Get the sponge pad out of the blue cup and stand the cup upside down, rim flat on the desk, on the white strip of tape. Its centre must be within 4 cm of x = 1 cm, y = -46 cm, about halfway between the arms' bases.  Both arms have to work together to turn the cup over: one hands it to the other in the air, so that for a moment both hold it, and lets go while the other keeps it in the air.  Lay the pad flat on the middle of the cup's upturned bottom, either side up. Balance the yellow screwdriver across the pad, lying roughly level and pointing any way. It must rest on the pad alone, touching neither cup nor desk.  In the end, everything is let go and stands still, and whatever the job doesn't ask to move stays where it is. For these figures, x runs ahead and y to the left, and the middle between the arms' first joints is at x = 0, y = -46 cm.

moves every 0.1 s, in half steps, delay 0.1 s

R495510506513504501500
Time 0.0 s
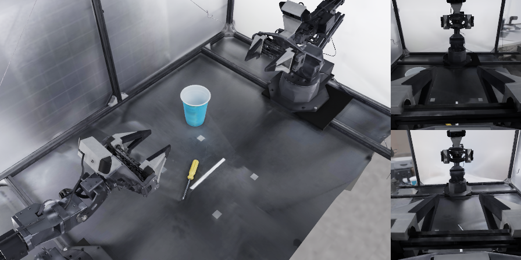C549 R536647435432492427427501568057 L479650376568497574574498432057

R488520510524506501500
R478530521544510500500
R470534529560512504500
R466534534568510503494
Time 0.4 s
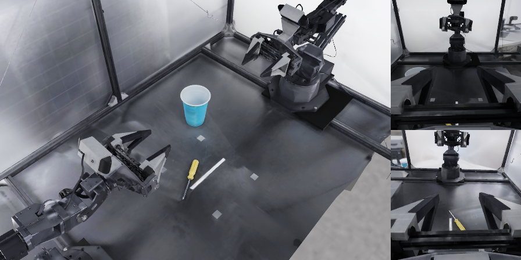C549 R534654437429507430430489570057 L479650376568497574574498432057

R463532534569508502494
R463536534566504496494
R464536532565500492500
R464538532563496488500
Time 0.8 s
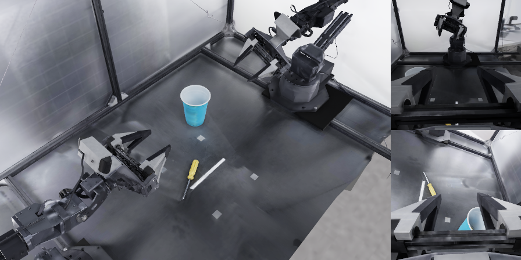C549 R528663443426536443432458561051 L479650376568497574574498432057

R464538532565494487500
R463540534563488482494
R460540534563484480494
R459540535559480475495
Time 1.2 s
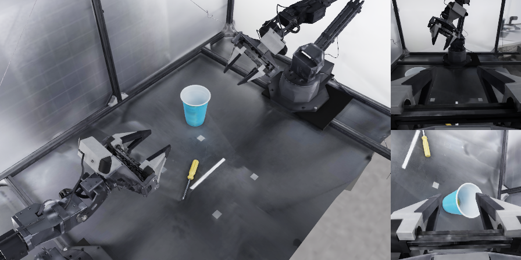C549 R522673450435565460424445534046 L479650376568497574574498432057

R460540534556478473500
R463542534550474470500
R462542535547470467500
R460542534543466463494
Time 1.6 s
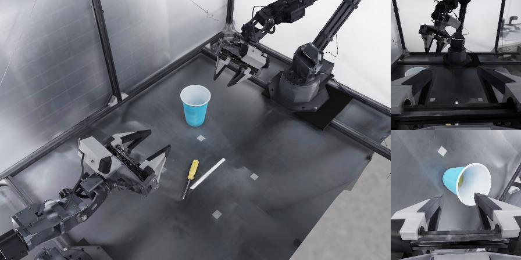C549 R516683457454586479411454502043 L479650376568497574574498432057

R460540534538464459494
R468532528527470465495
R471520522518476473500
R482504510509486487500
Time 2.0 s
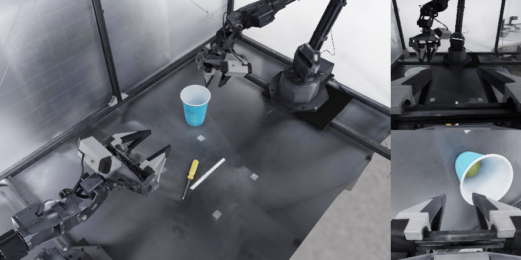C549 R511693463480598493406479475037 L479650376568497574574498432057

R489492503503494497500
R494486497
R493486496
R493484496
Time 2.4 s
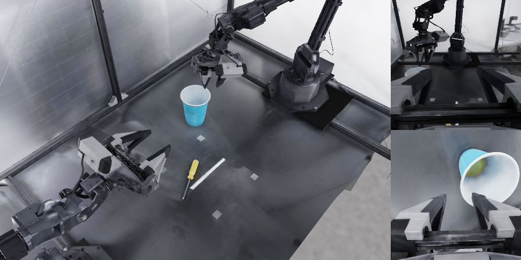C549 R510694464486599495406485471036 L479650376568497574574498432057

R493484496
R497488497
R499490499
R499492499
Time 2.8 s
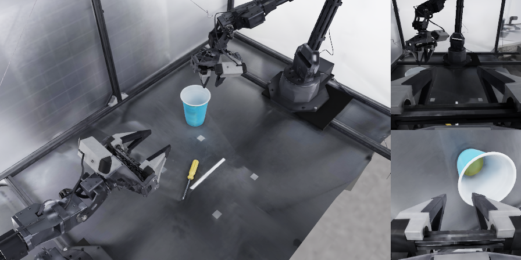C549 R509693464485599495406484470036 L479650376568497574574498432057

R499494499
R499494499
hold
hold
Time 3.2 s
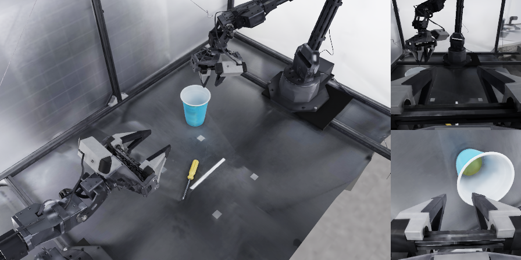C549 R509693464484599495406483470036 L479650376568497574574498432057

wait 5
R501512493
R498526487500496500500
R497546486
R500568489
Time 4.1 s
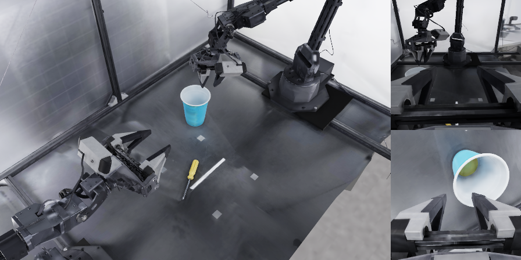C549 R508693462482598494407481470036 L479650376568497574574498432057

R503568494503498494487
R504560498503500494487
R507542498503500494493
R511528500501500493500
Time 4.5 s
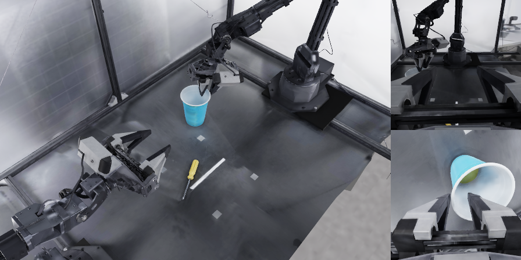C549 R506700461481598494407480469024 L479650376568497574574498432057

R513522501501500493500
R513520501503500494500
R511520502503500494500
R513520501503500494500
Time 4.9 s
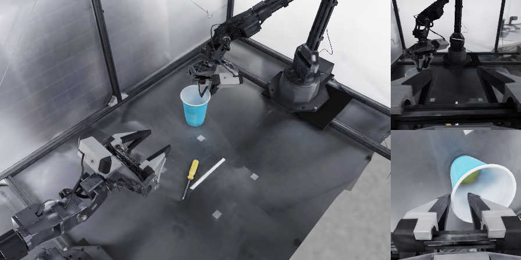C549 R506701461482598494407481469024 L479650376568497574574498432057

R510516501
R506510500
R503504500
hold
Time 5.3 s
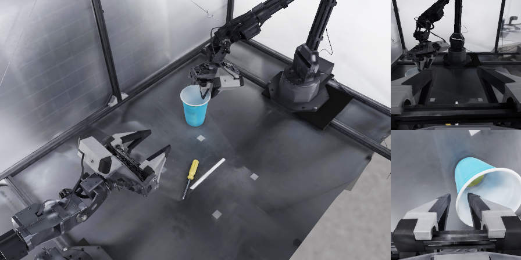C549 R507703461484599495407483468024 L479650376568497574574498432057

hold
hold
R500500500500500500476
R500500500499500499476
R501500501500500500489
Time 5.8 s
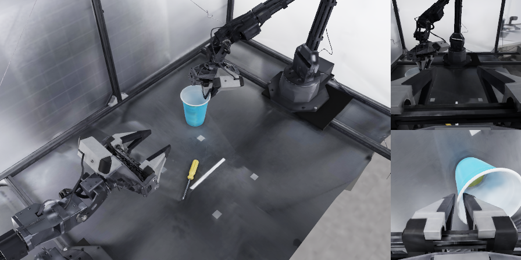C549 R507704461484599495407483469007 L479650376568497574574498432057

hold
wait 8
R501474490497500509497
R504450481493500516497
R511434456484492537497
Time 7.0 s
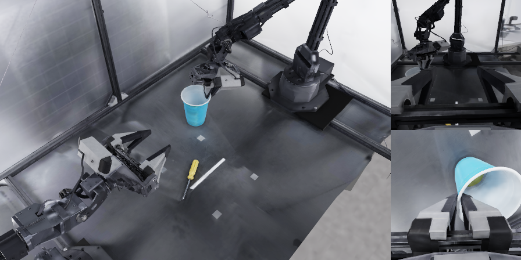C549 R508702461482598494407481469003 L479650376568497574574498432057

R516430439478484553497
R519446427474478560497
R518464429472476559497
R516478430469476556497 L510510510
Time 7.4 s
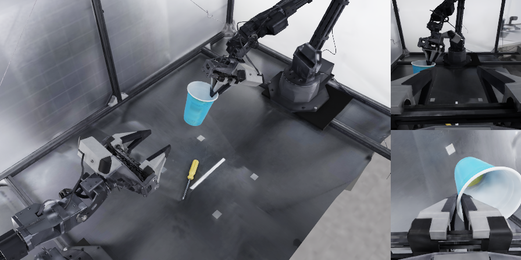C549 R511692451456587479421451464003 L479650376568497574574498432057

R516482430465476555498 L522520521503500497500
R519482427464474554498 L542538537506502497500
R520480429464476554498 L554550548507502498500
R520482429462478552498 L561556552507502498500
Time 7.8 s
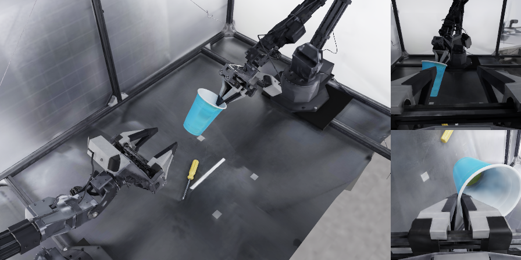C549 R515690439436562455448422467003 L484653381567494574574498432057

R522480430462480552498 L561556552507504496500
R522484430461480551498 L563548553510504495500
R523486429458478548498 L563544556511502494500
R519488444463482539498 L551532545510502493500
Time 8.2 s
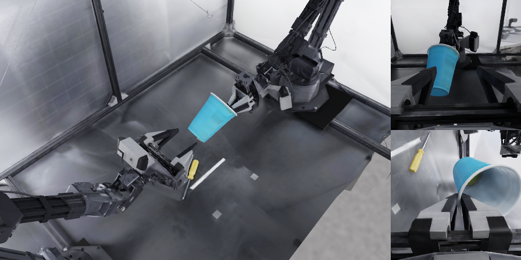C549 R519687426428527436480404482003 L495665390568491572573499431057

R517492456470486529498 L539522537508500494500
R510496474483492515498 L523504519507500496500
R507500487493496504498 L510496507
R504502496 L506490500
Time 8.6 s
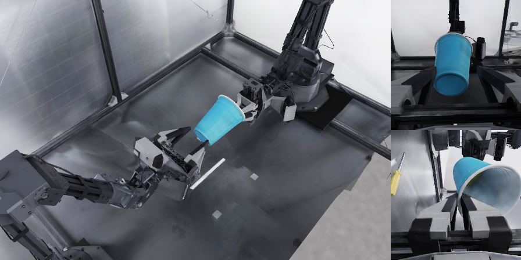C549 R521685420430505428497400496003 L500671396568488572573498431057

R501502496 L504490498
R503504497 L504488498
R503504497 L501488499
R501504499 L503490497
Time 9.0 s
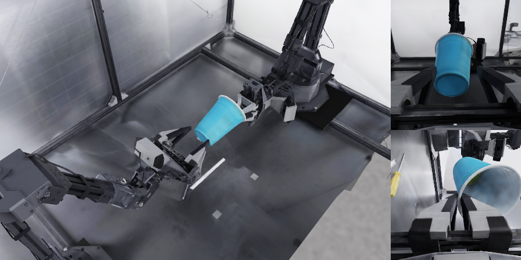C549 R521685419431504428497400496003 L501670396568487572573499431057

L503490497
L501494499
L500494500
hold
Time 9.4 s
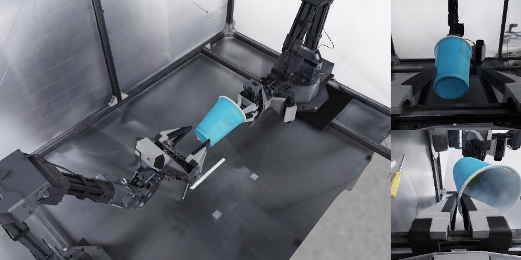C549 R521685419431504428497400497003 L501670396568486572572499431057

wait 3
L500504508501502499500
L503510517504502496500
L505526527504504496500
L507536537504504493500
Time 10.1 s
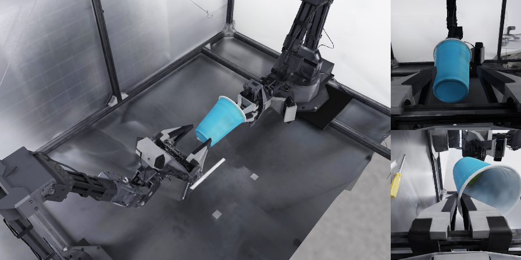C549 R521685419431504428497400497003 L502670397569483570571500430057

L504532528
L500524514
L500516506
L499512501
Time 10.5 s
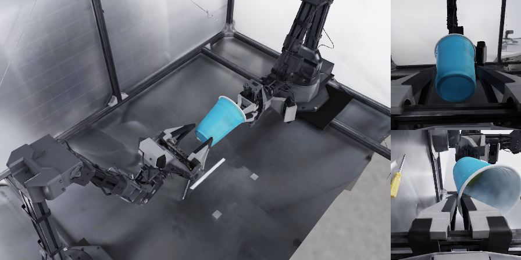C549 R522685419431504428497400497003 L503673401570479569570500429057

L497508503
L497510503
L497510503
L497508503
L497506503
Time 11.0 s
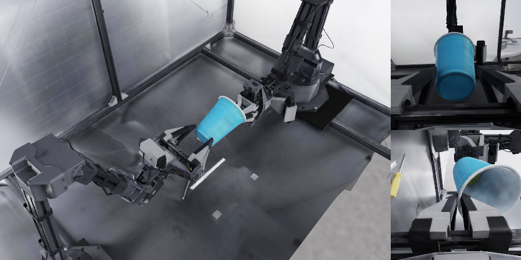C549 R522685419431504428497400497003 L503674401570480569570500429057

L497504503
L500504500
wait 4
L499504501
L500508500
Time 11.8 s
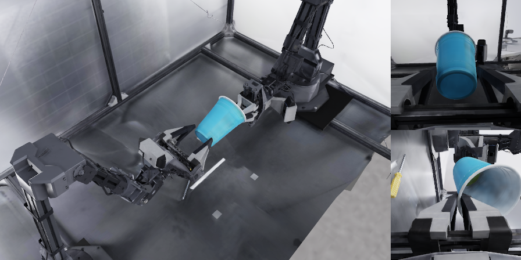C549 R522685419431504428497400497003 L503675401570480569570499429057

L500510503
L501512501
L503512503
L503512506
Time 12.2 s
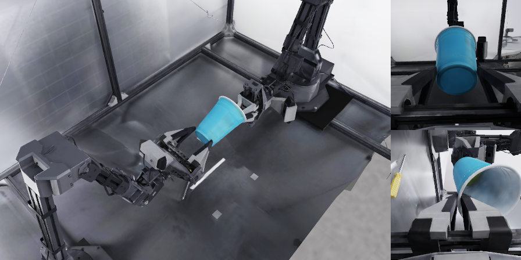C549 R522685419431505428497400497003 L503677402570481569570499429057

L504514504
R499494499 L504518504
R497494497 L500500500
R497494497 L500500500500500500500
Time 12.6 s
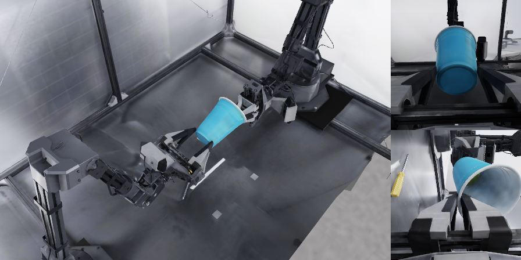C549 R522686420431506428496400496003 L504678402570479569570499429057

R497494497 L497500500
R497494497
R497494497
R497494497
